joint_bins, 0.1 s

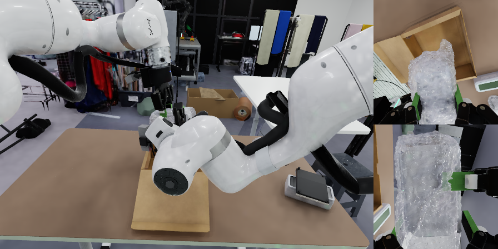R joints -23 13 79 -128 -113 109 30, 528 2 254, 99 -6 -13, 14 19 97, 88. L joints -28 20 2 -77 -13 94 -98, 551 60 259, -14 -18 -97, 96 -28 -9, 51. Camera -104 6 588, 87 -2 -48, 0 -100 5

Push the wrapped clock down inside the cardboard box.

128 128 128 128 128 128 128 255 128 128 128 128 128 128 128 31
